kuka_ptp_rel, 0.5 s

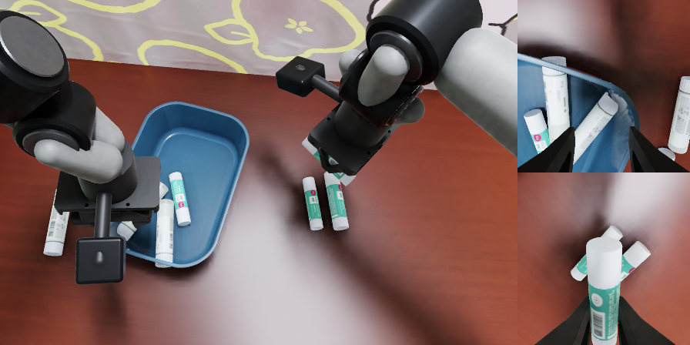R joints -45 33 -44 -97 45 89 -14, 454 -142 124, 0 10 -100, 66 -75 -7, 18. L joints -85 19 -106 -63 -23 -51 -43, 403 133 106, -15 12 -98, 2 99 12, 36. Camera 232 3 601, 41 -9 -91, -10 -99 5

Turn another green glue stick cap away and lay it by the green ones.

R: PTP_REL {A1 5.68, A2 7.73, A3 9.26, A4 1.87, A5 17.74, A6 -0.17, A7 13.98}
R: GRIP(10.8)
L: PTP_REL {A1 0.54, A2 -3.52, A3 0.49, A4 -0.52, A5 2.94, A6 3.05, A7 -2.54}
L: GRIP(37.4)
